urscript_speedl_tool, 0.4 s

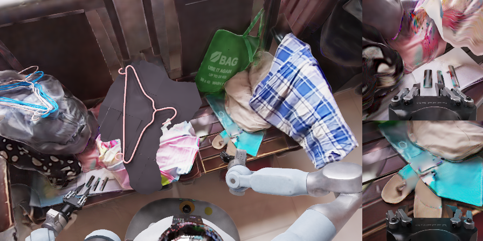R 242 1307 251, 9 87 49, 99 0 -17, 74. L -427 1296 95, 31 61 73, 92 0 -39, 30. Camera 1319, 0 95 30, 100 0 0

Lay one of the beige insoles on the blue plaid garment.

speedl(in_tool([-0.006, 0.002, 0.011, 0.00, 0.00, 0.00]), a=5) # right
rq_move(70) # right
speedl(in_tool([0.000, 0.000, 0.000, 0.00, 0.00, 0.00]), a=5) # left
rq_move(181) # left
